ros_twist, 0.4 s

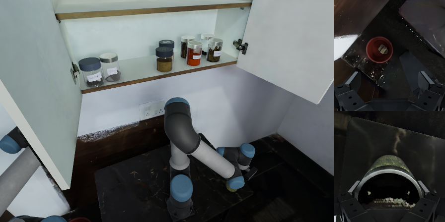R 10 -678 87, 1 0 -100, -34 94 0, 78. L 334 303 320, -1 0 -100, -66 -75 0, 85. Camera -432 -77 1099, 75 -26 -61, -32 -95 0

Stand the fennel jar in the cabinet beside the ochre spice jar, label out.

right_twist: {linear: {x: 0.000, y: -0.001, z: 0.007}, angular: {x: -0.01, y: 0.00, z: 1.45}}
right_gripper: {position: 0.055}
left_twist: {linear: {x: 0.000, y: 0.000, z: 0.000}, angular: {x: 0.00, y: 0.00, z: 0.00}}
left_gripper: {position: 0.085}
